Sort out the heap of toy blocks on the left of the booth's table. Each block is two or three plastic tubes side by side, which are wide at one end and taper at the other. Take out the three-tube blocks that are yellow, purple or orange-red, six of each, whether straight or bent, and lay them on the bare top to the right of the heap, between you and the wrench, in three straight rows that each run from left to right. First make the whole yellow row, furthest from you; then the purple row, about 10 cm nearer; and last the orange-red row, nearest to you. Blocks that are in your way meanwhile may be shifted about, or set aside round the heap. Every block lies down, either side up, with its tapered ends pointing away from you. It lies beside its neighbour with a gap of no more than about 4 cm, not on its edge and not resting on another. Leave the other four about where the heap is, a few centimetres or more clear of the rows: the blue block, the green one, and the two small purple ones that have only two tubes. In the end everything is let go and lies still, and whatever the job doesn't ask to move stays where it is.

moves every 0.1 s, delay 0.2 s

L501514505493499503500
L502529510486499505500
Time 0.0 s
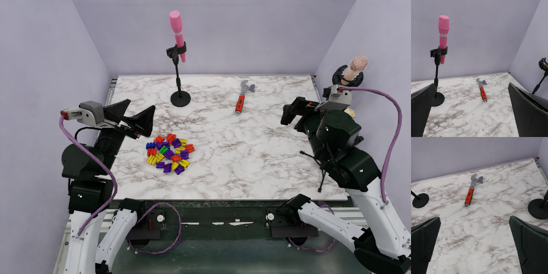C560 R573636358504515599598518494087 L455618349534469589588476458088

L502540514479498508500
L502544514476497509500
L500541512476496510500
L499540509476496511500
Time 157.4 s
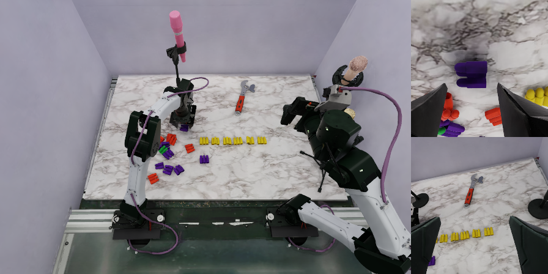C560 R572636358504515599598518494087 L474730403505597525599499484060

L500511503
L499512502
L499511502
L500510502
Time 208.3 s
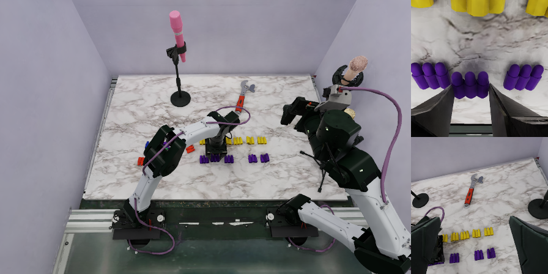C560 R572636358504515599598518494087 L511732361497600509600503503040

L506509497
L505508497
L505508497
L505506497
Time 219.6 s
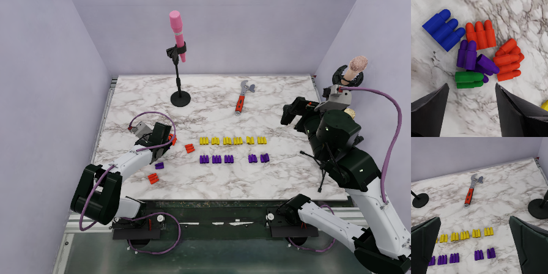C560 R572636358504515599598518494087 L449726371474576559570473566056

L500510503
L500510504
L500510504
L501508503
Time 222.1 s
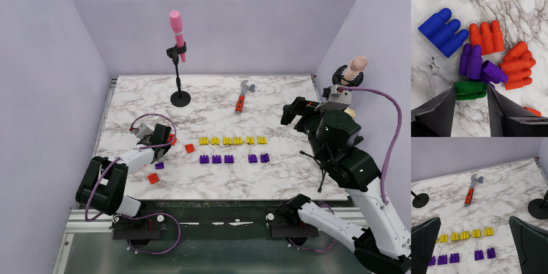C560 R572636358504515599598518494087 L448732373474577558570474566036

L500491500
L500484499
L499477498
L504467497500500500490
L508460497
L516468493493501498490
L522480488484501496490
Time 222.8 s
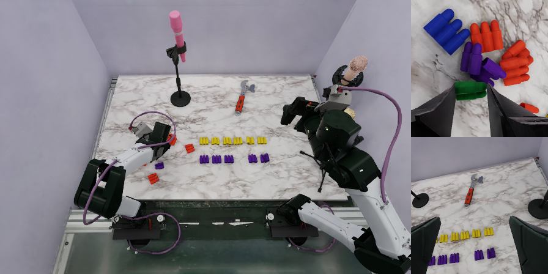C560 R572636358504515599598518494087 L448726372474578557571475566036

L523493484477501495490
L523504480472502495490
L523511475470502495490
L523510475470503494490
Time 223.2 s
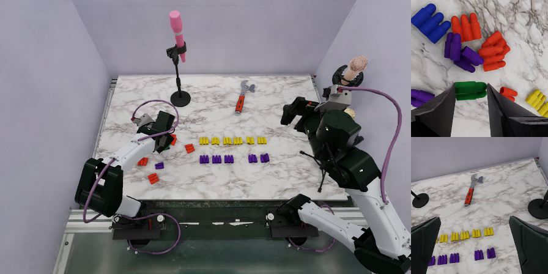C560 R572636358504515599598518494087 L455720373478585547571481568036

L521510478473502494490
L517511479476502494490
L512513481480501495490
L508514484484501496490
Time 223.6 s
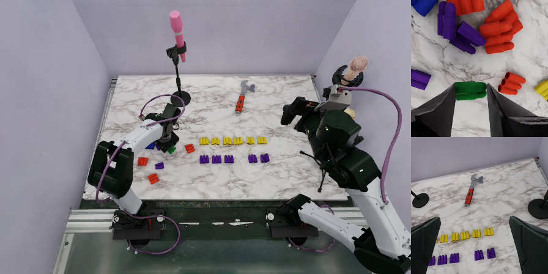C560 R572636358504515599598518494087 L461724369484595525573494568036

L505513489489501497490
L503512493494500498490
L501507495496500499490
L500508495
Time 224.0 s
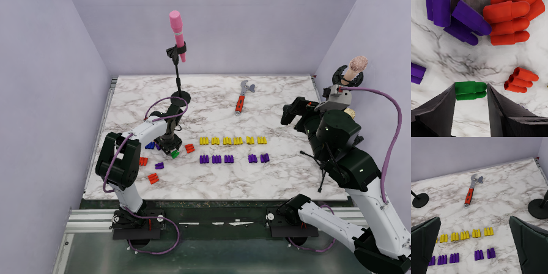C560 R572636358504515599598518494087 L463729366487598514574500568036

L499510495
L499511495
L498512494
L498512494
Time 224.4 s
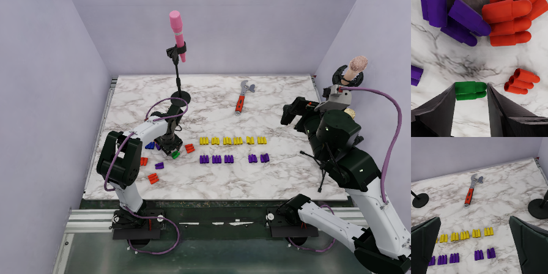C560 R572636358504515599598518494087 L464730367488598514574500568036

L498511495
L499510495
L499508495
L498506494
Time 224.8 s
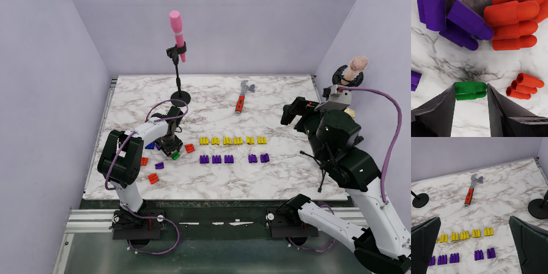C560 R572636358504515599598518494087 L464733367488598514574500568036

L498505494
L498505493
L498504494
L498504494
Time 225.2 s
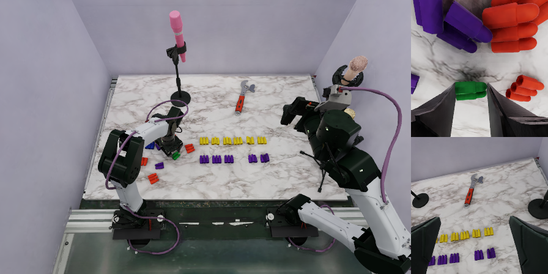C560 R572636358504515599598518494087 L464733367488598514574500568036

L498503496
L499502496
L499500497
hold
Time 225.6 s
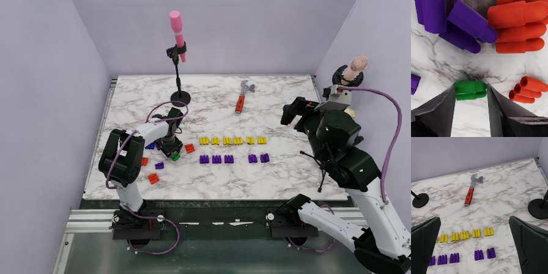C560 R572636358504515599598518494087 L463734366488599512574501568036

hold
hold
L500499500500500500517
L500499500500500500517
L500499500500500500515
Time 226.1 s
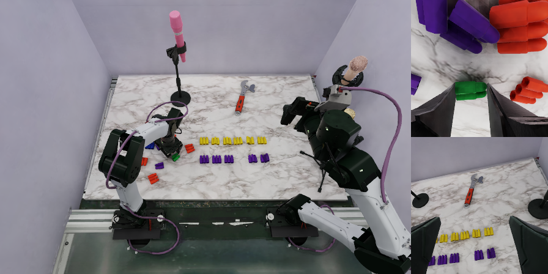C560 R572636358504515599598518494087 L463734366488599512574501568037

hold
L501491502
L502483504
L501471505500501500500
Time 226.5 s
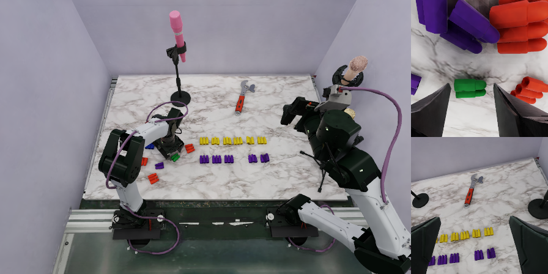C560 R572636358504515599598518494087 L463734365488599512574501568051

L502460508502503499500
L500464507501510498500
L498471504500518497500
L497477503500524497500
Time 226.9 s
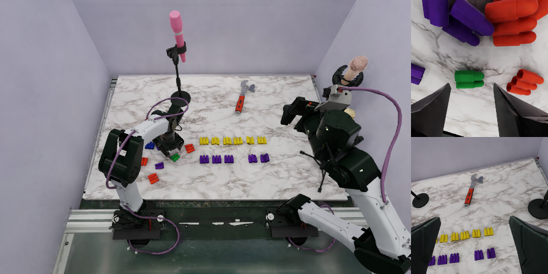C560 R572636358504515599598518494087 L463728367488599510576503565051

L498479504501527496500
L499480506502529496500
L499480509503530495500
L499480510504531495500
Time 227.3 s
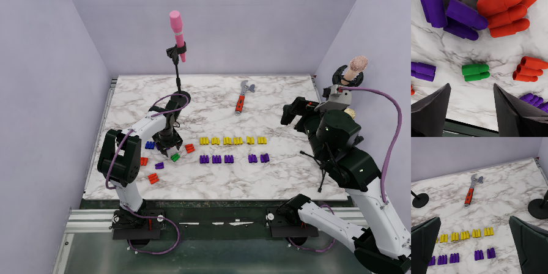C560 R572636358504515599598518494087 L462726366492599508587504548051

L499481511504531495500
L499482511505531495500
L499483511505531495500
L499484511506531495500
